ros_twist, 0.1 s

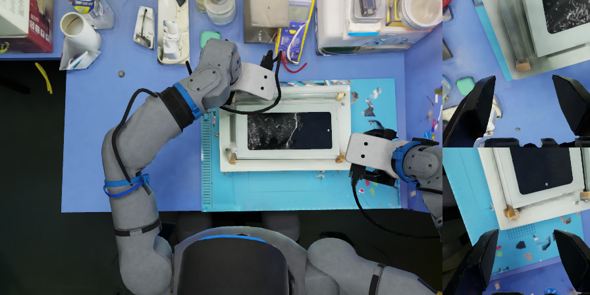R 191 -235 177, 19 30 -93, 97 -23 12, 59. L 315 10 168, -4 -12 -99, -96 28 1, 60. Camera 146 8 847, 8 4 -100, 0 -100 -4

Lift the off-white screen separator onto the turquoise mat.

right_twist: {linear: {x: -0.003, y: 0.003, z: -0.003}, angular: {x: 0.00, y: 0.00, z: 0.00}}
right_gripper: {position: 0.060}
left_twist: {linear: {x: 0.000, y: 0.000, z: 0.000}, angular: {x: 0.00, y: 0.00, z: 0.00}}
left_gripper: {position: 0.060}
